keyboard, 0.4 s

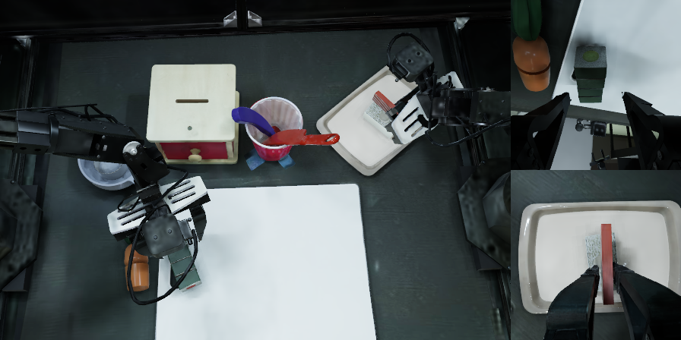R 250 799 418, -37 82 43, 76 0 65, 9. L -128 793 171, 21 86 -47, 91 0 41, 60. Camera 866, 0 94 35, 100 0 0

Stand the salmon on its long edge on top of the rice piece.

R> x9 L> d1 w1
